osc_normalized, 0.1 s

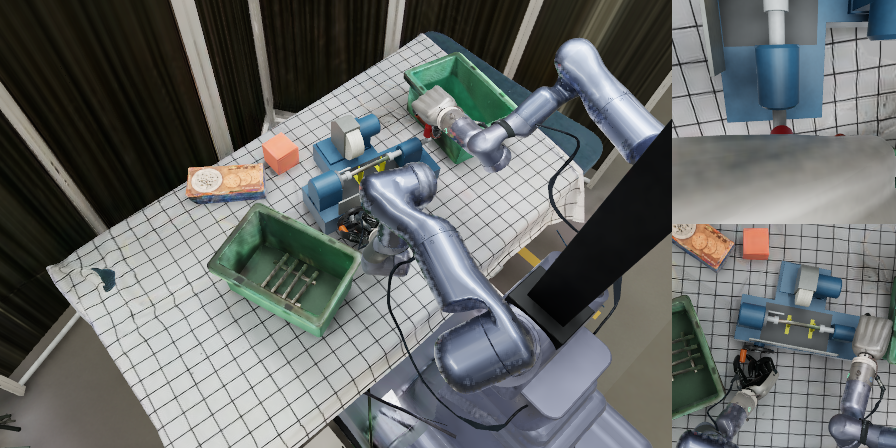R 484 -235 160, 9 -3 -100, 98 -19 10, 23, tips -12 95 116, -28 116 142, -27 72 89, -41 85 76, -54 84 63. L 430 81 53, 74 53 -42, 6 -67 -74, 33, tips 1 97 116, 18 126 137, 22 85 85, 38 88 75, 62 88 84. Camera -26 490 1081, 41 -34 -85, -63 -77 0

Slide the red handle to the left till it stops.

[-0.003, -0.027, 0.000, -0.006, -0.001, -0.003, 0.15, -0.002, -0.004, 0.007, 0.000, 0.009, 0.003, 0.000, 0.000, 0.000, 0.000, 0.000, 0.000, 0.000, 0.000, 0.000, 0.005, 0.003, 0.000, 0.014, 0.001, -0.001, 0.50, 0.000, 0.000, 0.000, 0.000, 0.000, 0.000, 0.000, 0.000, 0.000, 0.000, 0.000, 0.000, 0.000, 0.000, 0.000]
